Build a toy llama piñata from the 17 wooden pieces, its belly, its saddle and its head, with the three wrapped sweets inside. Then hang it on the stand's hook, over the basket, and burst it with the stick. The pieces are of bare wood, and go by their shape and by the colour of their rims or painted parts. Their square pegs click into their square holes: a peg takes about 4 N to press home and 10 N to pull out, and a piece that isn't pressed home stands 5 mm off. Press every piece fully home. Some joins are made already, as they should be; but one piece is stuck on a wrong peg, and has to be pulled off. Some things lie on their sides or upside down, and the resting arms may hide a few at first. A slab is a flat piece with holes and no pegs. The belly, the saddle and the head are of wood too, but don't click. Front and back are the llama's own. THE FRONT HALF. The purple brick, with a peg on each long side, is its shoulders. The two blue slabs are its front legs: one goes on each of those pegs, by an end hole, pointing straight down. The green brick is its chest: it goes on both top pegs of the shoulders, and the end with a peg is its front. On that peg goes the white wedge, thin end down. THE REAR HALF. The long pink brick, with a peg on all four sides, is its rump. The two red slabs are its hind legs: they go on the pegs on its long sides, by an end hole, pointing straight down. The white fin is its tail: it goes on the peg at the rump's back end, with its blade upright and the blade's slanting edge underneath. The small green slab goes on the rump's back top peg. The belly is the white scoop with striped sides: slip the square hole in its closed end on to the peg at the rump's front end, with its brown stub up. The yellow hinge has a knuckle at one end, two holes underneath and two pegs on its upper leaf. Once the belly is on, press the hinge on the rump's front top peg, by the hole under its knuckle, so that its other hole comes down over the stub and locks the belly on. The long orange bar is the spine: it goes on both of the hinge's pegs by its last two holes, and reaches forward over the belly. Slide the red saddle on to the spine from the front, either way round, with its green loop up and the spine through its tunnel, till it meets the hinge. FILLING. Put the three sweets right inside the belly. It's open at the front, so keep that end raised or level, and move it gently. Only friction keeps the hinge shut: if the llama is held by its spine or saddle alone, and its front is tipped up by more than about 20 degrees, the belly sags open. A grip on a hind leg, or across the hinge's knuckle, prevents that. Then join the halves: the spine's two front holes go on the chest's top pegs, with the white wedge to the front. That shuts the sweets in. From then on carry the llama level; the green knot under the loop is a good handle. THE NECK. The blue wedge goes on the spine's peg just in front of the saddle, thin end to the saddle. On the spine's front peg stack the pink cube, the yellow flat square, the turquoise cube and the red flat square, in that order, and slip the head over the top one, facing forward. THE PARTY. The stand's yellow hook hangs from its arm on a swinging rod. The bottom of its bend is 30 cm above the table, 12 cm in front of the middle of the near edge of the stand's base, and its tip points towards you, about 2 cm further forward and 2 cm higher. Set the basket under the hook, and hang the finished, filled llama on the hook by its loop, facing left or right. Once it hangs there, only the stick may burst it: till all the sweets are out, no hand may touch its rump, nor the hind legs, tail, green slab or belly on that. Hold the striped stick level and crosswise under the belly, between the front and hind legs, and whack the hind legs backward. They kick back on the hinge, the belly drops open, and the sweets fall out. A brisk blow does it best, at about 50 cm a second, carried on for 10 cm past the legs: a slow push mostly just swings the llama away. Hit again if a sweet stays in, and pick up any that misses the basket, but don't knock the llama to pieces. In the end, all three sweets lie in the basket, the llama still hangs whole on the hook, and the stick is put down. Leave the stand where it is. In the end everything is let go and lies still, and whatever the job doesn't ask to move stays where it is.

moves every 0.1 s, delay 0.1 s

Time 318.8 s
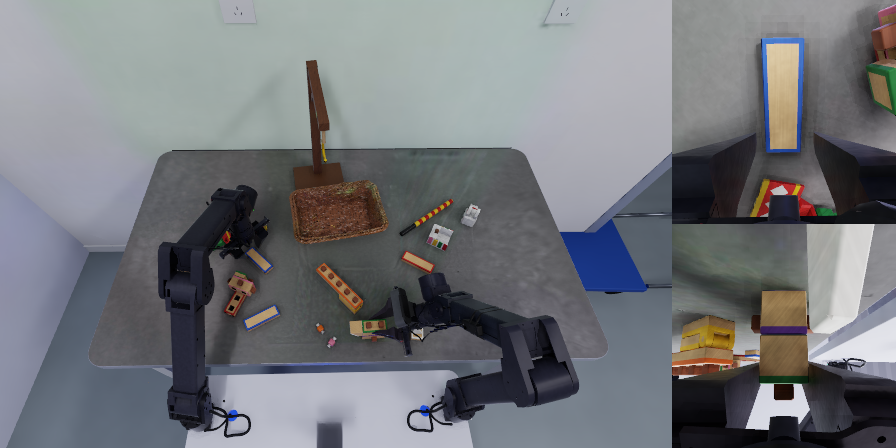C556 R523721316414550495503496400031 L435731376501600500431501428045

L501506501
L501504501500500500460
L501502500500500500460
L501501500500500500469
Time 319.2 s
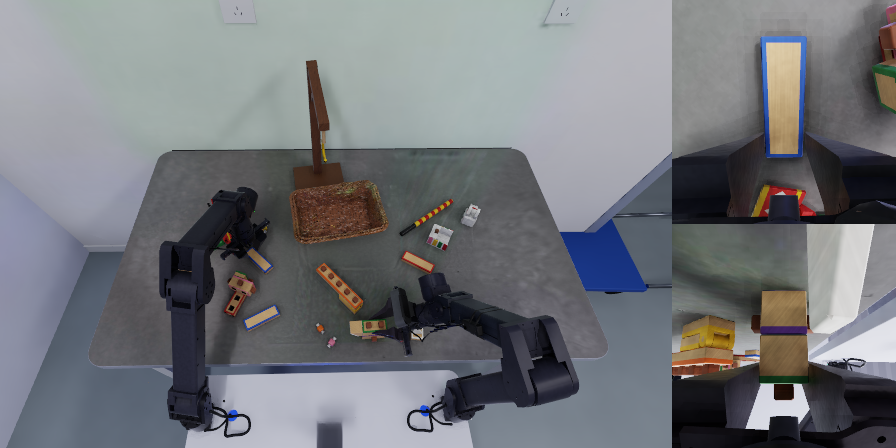C556 R523721316414550495503496400031 L435732376501600500431501428031

L500501500500500500470
L500501500500500500470
L501501500500500500470
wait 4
R500488502 L502489499500501499490
R499476503 L504476499500502499490
R491464513493500502490 L517466495501508496490
R483459522486499505490 L528462490501514493490
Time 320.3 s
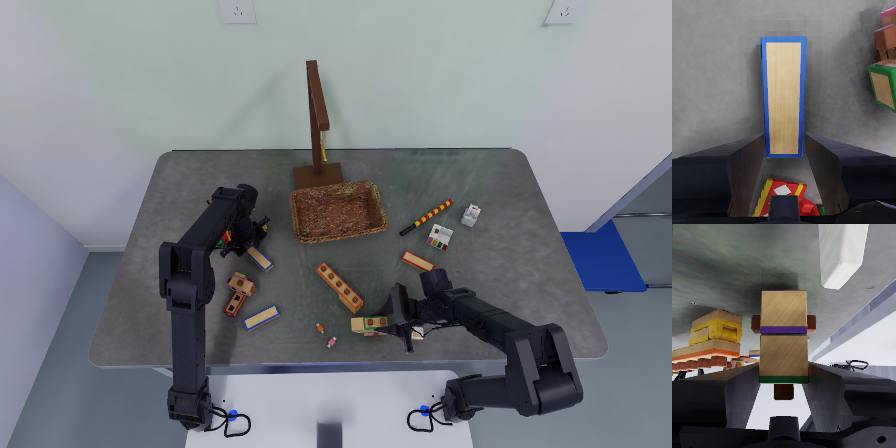C556 R523717319416554496502497400031 L436728376502600500430501429031

R486472514471510504490 L534467487501517492490
R492486500459520503490 L534473485501517492490
R495492494463519503490 L523482489501512494490
R495491497462521503490 L523481489501512494490
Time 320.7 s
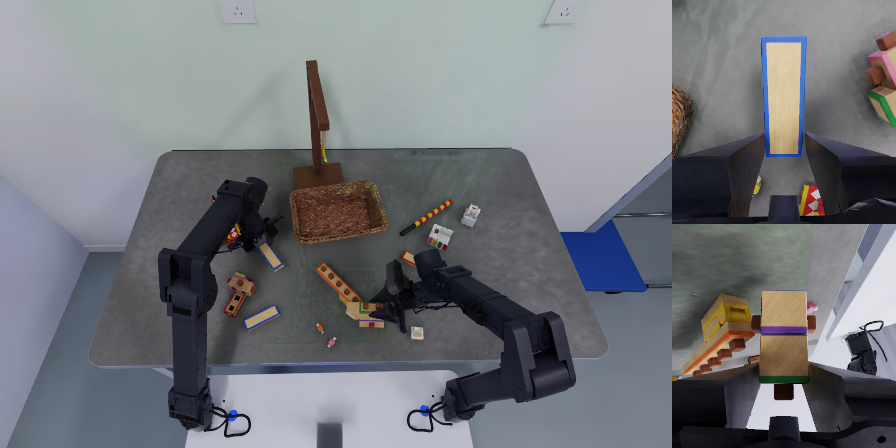C556 R521711325416554492486464408031 L448718372511599500418510443031

R494490498457524502490 L526479488502514493490
R494491498464520503490 L523481489502513494490
R495490498463521503490 L523480488502513493490
R495490499459524502490 L524479485502514493490
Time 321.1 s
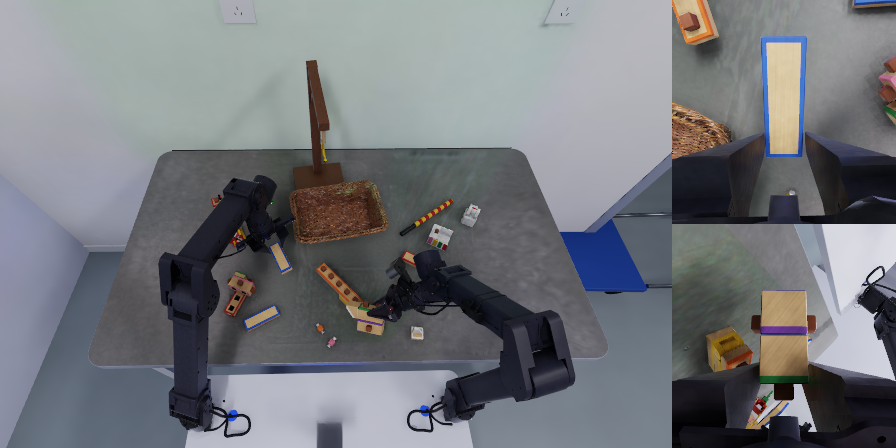C556 R521712325416554491461430440031 L456712369519598499412517456031

R495491499465520503490 L521481487502512494490
R491487506478510504490 L522479486503513493490
R487483512487503506490 L524478483503514492490
R487483511493500506490 L520481485502512493490
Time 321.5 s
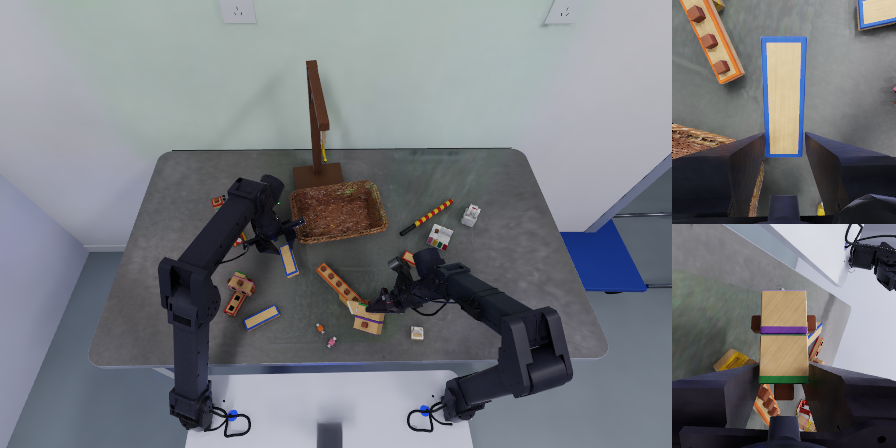C556 R520711328416554490449416480031 L465705363527596498407526473031

R484483514491499506490 L520481483502513493490
R481482520488499506490 L522479481502514492490
R483483516490500506490 L519480484502512493490
R482485516489500506490 L519479482503513492490
